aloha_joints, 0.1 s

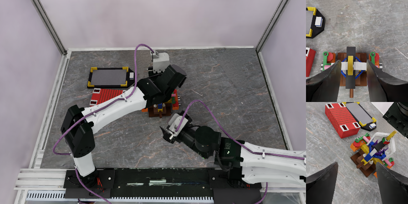R joints 74 51 32 10 26 -15, 164 -21 240, 67 73 -13, 73 -60 33, 60. L joints -54 103 91 -32 -48 -38, 361 1 231, 89 5 -46, 8 -100 4, 38. Camera -172 6 956, 50 3 -86, 1 -100 -3
[-0.940, 1.796, 1.594, -0.563, -0.841, -0.672, 0.45, 1.299, 0.889, 0.558, 0.168, 0.460, -0.264, 0.71]

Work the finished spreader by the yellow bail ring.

[-0.914, 1.820, 1.549, -0.524, -0.801, -0.642, 0.46, 1.299, 0.889, 0.558, 0.168, 0.460, -0.264, 0.72]
